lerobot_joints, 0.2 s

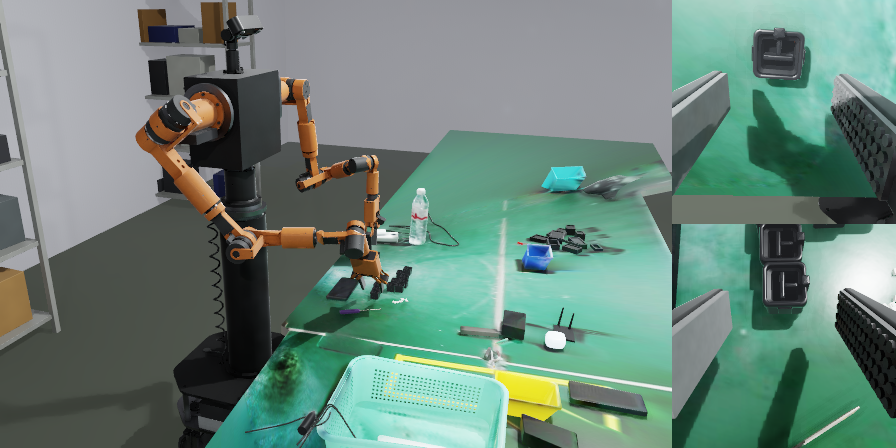R joints 128 -97 -101 -54 35 85 -77, 456 10 51, 1 56 -83, 100 -1 0, 54. L joints -91 -76 124 -118 -13 110 -39, 351 349 52, 0 0 -100, -1 -100 0, 54. Camera 935 -1682 909, -32 88 -34, 94 34 0
{"right_j1.pos": 128.5, "right_j2.pos": -97.2, "right_j3.pos": -100.9, "right_j4.pos": -53.8, "right_j5.pos": 34.7, "right_j6.pos": 84.7, "right_j7.pos": -77.2, "right_grip.pos": 74, "left_j1.pos": -91.0, "left_j2.pos": -76.3, "left_j3.pos": 123.9, "left_j4.pos": -117.8, "left_j5.pos": -12.5, "left_j6.pos": 110.4, "left_j7.pos": -38.9, "left_grip.pos": 75}

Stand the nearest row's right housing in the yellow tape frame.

{"right_j1.pos": 128.7, "right_j2.pos": -97.4, "right_j3.pos": -100.9, "right_j4.pos": -53.3, "right_j5.pos": 34.7, "right_j6.pos": 84.8, "right_j7.pos": -77.4, "right_grip.pos": 76, "left_j1.pos": -90.7, "left_j2.pos": -76.1, "left_j3.pos": 123.7, "left_j4.pos": -117.9, "left_j5.pos": -12.4, "left_j6.pos": 110.1, "left_j7.pos": -38.9, "left_grip.pos": 77}
